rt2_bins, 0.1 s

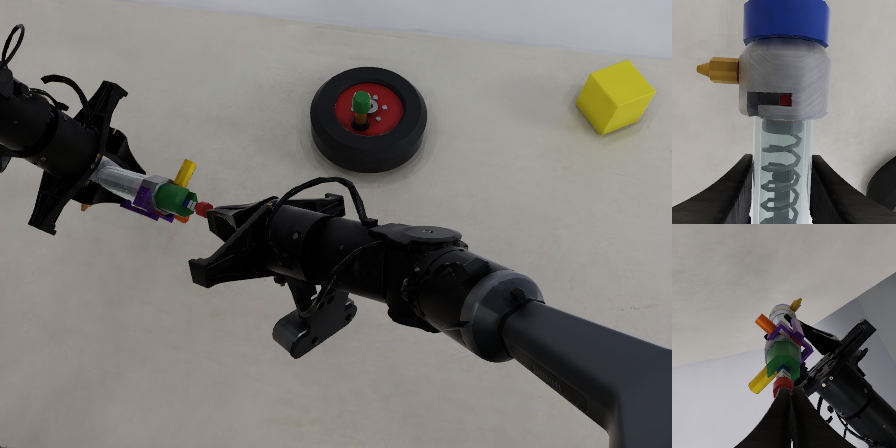R 296 85 178, 37 80 -48, -71 57 40, 0. L 372 226 99, 18 -34 -92, 92 -28 29, 30. Camera 10 -61 722, 48 7 -87, 14 -99 0

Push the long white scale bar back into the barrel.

0 128 128 128 128 128 128 255 128 128 128 128 128 128 255
